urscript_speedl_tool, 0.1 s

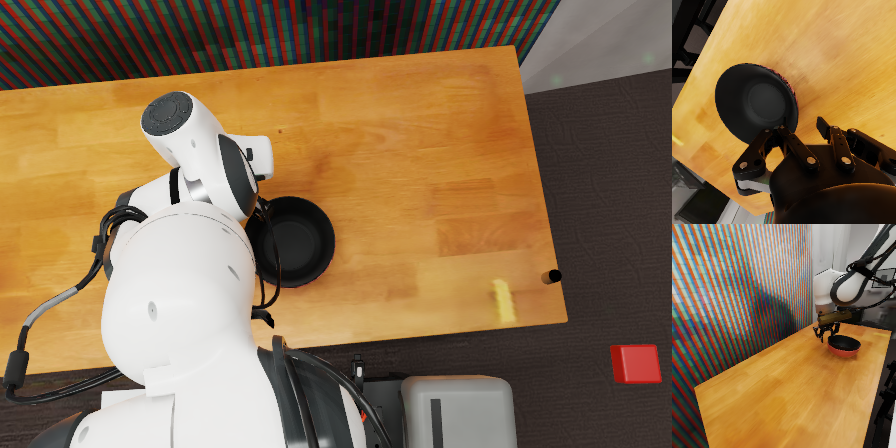R -154 924 254, 14 99 -8, -79 16 59, 55. Camera 1012, 0 97 23, 100 0 0

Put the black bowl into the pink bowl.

speedl(in_tool([-0.007, -0.025, -0.197, -0.01, -0.02, 0.00]), a=5)
rq_move(0)
